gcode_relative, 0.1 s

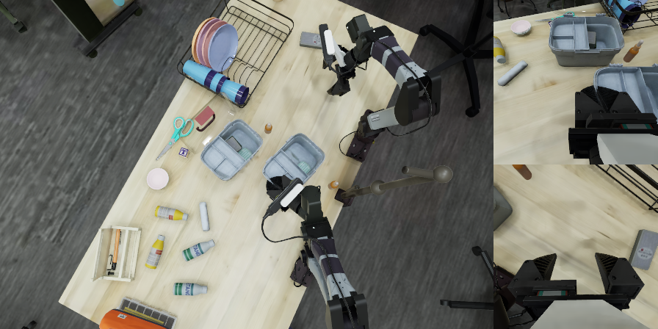R 225 -351 100, 37 28 -89, 55 -84 -4, 90. L 241 81 92, 82 -27 -51, -32 -95 -1, 4. Camera 239 257 1244, 9 -16 -98, -90 -45 -1

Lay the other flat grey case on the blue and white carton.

T1 G91 G1 X5.5 Y-25.0 Z-4.2 A0.5 B-1.0 C-2.7 S90.0
T2 G91 G1 X0.0 Y0.0 Z0.0 A0.0 B0.0 C0.0 S0.0
